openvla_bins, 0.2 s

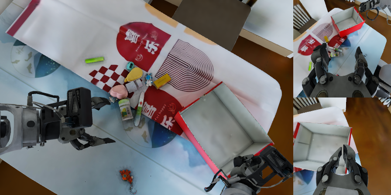R 320 183 572, 58 -38 72, 67 72 -15, 3. L -90 59 452, 84 0 55, 15 96 -23, 79. Camera 754, 0 -22 -97

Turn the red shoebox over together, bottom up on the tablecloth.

136 133 134 128 130 137 75 128 128 128 128 128 128 166
